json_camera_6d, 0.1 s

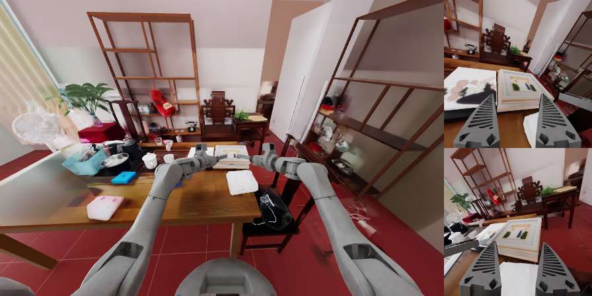R 166 56 817, -38 -7 92, 91 12 39, 118. L -31 57 816, 37 -7 93, 92 -13 -38, 119. Base. Camera 632, 0 -84 -54
{"right": {"position": [0.166, 0.056, 0.817], "rotation": [0.137, -0.990, -0.015, 0.913, 0.120, 0.390], "gripper": 0.118}, "left": {"position": [-0.031, 0.057, 0.816], "rotation": [-0.142, -0.990, -0.017, 0.918, -0.125, -0.377], "gripper": 0.119}, "base": [0.000, 0.000, 0.000]}

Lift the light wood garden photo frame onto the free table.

{"right": {"position": [0.166, 0.056, 0.817], "rotation": [0.137, -0.990, -0.016, 0.913, 0.120, 0.390], "gripper": 0.118}, "left": {"position": [-0.031, 0.057, 0.816], "rotation": [-0.142, -0.990, -0.017, 0.918, -0.125, -0.377], "gripper": 0.119}, "base": [0.010, -0.001, -0.002]}
